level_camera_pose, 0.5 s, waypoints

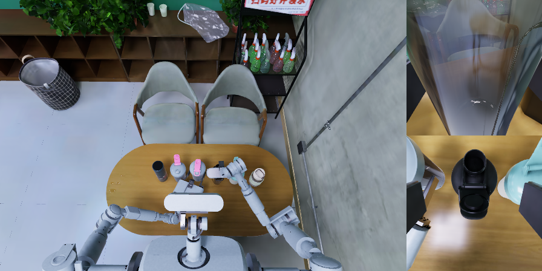R 97 1266 429, -2 94 34, 100 0 5, 88. L -30 1400 471, 37 15 91, 93 0 -38, 81. Camera 1526, 0 89 46, 100 0 0
R524817357498594534600500505088 L492850368537515591593500462081

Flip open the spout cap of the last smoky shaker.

R505815370499597525600502499088 L492850368537515592593500462040
